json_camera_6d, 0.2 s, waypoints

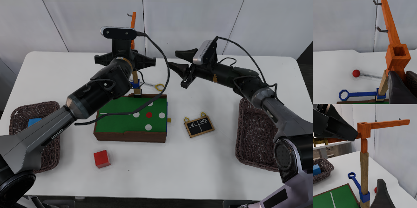R 60 -141 697, -85 -35 38, 50 -76 42, 45. L -81 -153 663, 3 -47 88, 100 5 -1, 13. Camera 884, 1 -48 -88
{"right": {"position": [0.060, -0.141, 0.697], "rotation": [-0.141, -0.553, -0.822, 0.501, -0.755, 0.422], "gripper": 0.045}, "left": {"position": [-0.081, -0.153, 0.663], "rotation": [0.040, -0.882, -0.470, 0.999, 0.051, -0.010], "gripper": 0.013}}

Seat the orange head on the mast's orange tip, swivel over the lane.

{"right": {"position": [0.060, -0.141, 0.697], "rotation": [-0.140, -0.552, -0.822, 0.500, -0.756, 0.423], "gripper": 0.045}, "left": {"position": [-0.081, -0.153, 0.663], "rotation": [0.039, -0.881, -0.472, 0.999, 0.050, -0.011], "gripper": 0.000}}
